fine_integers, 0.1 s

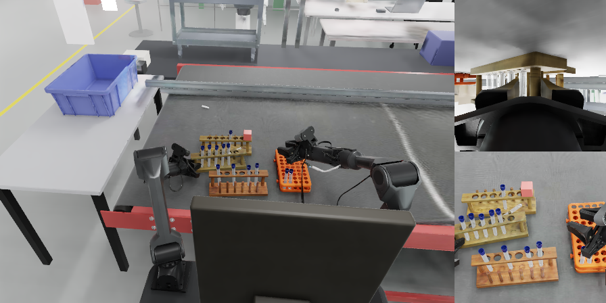R 378 -105 202, 66 69 -30, -73 69 0, 31. L 470 248 43, 68 -62 -40, 67 74 0, 29. Camera -548 135 927, 78 -2 -63, -2 -100 0
37791,-10530,20243,-7570,17549,5511,3131,46975,24831,4286,7212,18745,-4757,2881

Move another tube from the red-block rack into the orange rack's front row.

37782,-10527,20239,-7570,17555,5516,3218,47263,25223,4279,7045,18869,-4600,2800
